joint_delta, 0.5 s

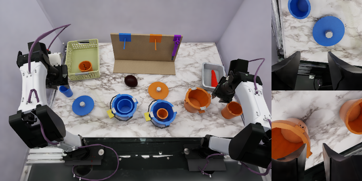R joints -17 73 59 -54 7 18, 241 -383 146, 31 -22 -92, -59 -81 -1, 32. L joints 19 88 84 -67 4 11, 287 406 199, 33 6 -94, 14 -99 -1, 56. Camera -109 44 852, 49 -1 -87, -1 -100 0

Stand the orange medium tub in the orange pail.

R365572528517464411501 L500501500500500500501
